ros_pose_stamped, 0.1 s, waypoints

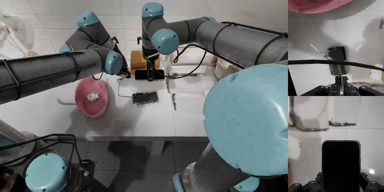R 445 -32 204, -1 0 -100, -100 0 1, 72. L 447 76 200, 0 -42 -91, 100 0 0, 8. Camera -109 1 755, 61 0 -79, -1 -100 0
right_pose: {position: {x: 0.4450, y: -0.0322, z: 0.2041}, orientation: {x: 0.709, y: -0.706, z: -0.002, w: 0.002}}
right_gripper: {position: 0.0715}
left_pose: {position: {x: 0.4471, y: 0.0764, z: 0.2005}, orientation: {x: 0.691, y: 0.690, z: -0.152, w: 0.152}}
left_gripper: {position: 0.0082}

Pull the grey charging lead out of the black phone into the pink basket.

right_pose: {position: {x: 0.4450, y: -0.0322, z: 0.2037}, orientation: {x: 0.708, y: -0.706, z: -0.002, w: 0.002}}
right_gripper: {position: 0.0310}
left_pose: {position: {x: 0.4459, y: 0.0865, z: 0.2111}, orientation: {x: 0.690, y: 0.691, z: -0.153, w: 0.152}}
left_gripper: {position: 0.0005}
